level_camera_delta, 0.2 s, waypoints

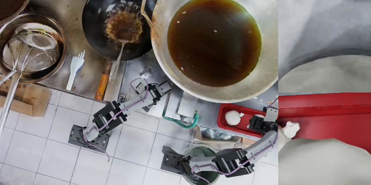R 589 1243 4, 6 97 22, 96 1 -29, 74. L 62 1358 132, 1 100 0, 65 -1 76, 89. Camera 1384, 0 99 12, 100 0 0

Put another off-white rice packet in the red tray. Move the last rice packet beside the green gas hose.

R497543504499500500498 L499500499501502501501
